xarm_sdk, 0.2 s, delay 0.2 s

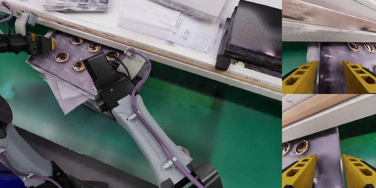R 401 161 168, 77 8 -63, -12 -95 -27, 56. L 413 487 172, 75 -31 -59, -16 -94 29, 55. Camera 103 -1 697, 41 16 -90, 37 -93 0
right.set_servo_cartesian([400.6, 160.6, 168.3, -156.7, -46.5, -24.7])
right.set_gripper_position(510)
left.set_servo_cartesian([412.7, 486.9, 171.6, 154.0, -48.9, 10.6])
left.set_gripper_position(504)

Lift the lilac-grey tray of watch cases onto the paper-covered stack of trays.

right.set_servo_cartesian([404.1, 157.5, 166.3, -154.6, -47.6, -27.3])
right.set_gripper_position(672)
left.set_servo_cartesian([416.6, 495.8, 165.3, 150.8, -49.4, 12.0])
left.set_gripper_position(677)
